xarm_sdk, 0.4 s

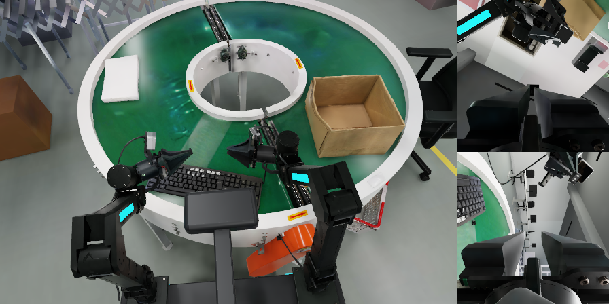R 373 -26 219, 21 98 -1, 1 0 100, 24. L 320 104 296, 31 -94 13, 83 21 -51, 4. Camera -143 -8 961, 57 -1 -82, -6 -100 -3
right.set_servo_cartesian([373.4, -25.7, 218.6, 90.4, -0.7, 167.9])
right.set_gripper_position(240)
left.set_servo_cartesian([320.0, 104.3, 295.9, -75.6, 57.9, -149.3])
left.set_gripper_position(36)

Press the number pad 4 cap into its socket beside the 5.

right.set_servo_cartesian([372.4, -25.7, 220.8, 90.3, -0.2, 168.2])
right.set_gripper_position(246)
left.set_servo_cartesian([319.8, 104.3, 298.0, -75.3, 58.3, -149.1])
left.set_gripper_position(0)
